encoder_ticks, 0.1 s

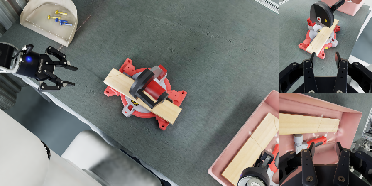R joints -99 -69 146 -105 75 2 29, 401 -435 164, 65 -11 -76, 76 9 64, 48. L joints -62 76 -106 -126 -32 -1 -3, 294 176 200, 39 -72 -57, -88 -48 0, 49. Camera 138 -179 1102, 24 16 -96, 56 -83 0
925,1259,3710,859,2905,2071,2374,48,1337,2909,836,619,1679,2036,2014,49

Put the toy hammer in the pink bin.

906,1238,3711,821,2926,2084,2411,48,1337,2909,836,619,1679,2036,2014,50
